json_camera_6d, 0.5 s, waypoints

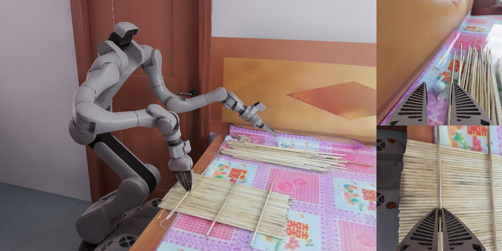R 3 279 1575, 25 87 42, 90 -6 -42, 6. L 504 43 2096, 79 55 27, 6 36 -93, 59. Base. Camera 847, 0 -94 -34
{"right": {"position": [0.003, 0.279, 1.575], "rotation": [0.346, -0.482, 0.805, 0.905, -0.055, -0.422], "gripper": 0.006}, "left": {"position": [0.504, 0.043, 2.096], "rotation": [0.609, -0.754, -0.247, 0.063, 0.357, -0.932], "gripper": 0.059}, "base": [0.000, 0.000, 0.000]}

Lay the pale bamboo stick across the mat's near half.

{"right": {"position": [0.002, 0.280, 1.575], "rotation": [0.340, -0.481, 0.808, 0.904, -0.069, -0.422], "gripper": 0.019}, "left": {"position": [0.508, 0.045, 2.100], "rotation": [0.609, -0.754, -0.247, 0.063, 0.357, -0.932], "gripper": 0.060}, "base": [0.000, 0.000, 0.000]}
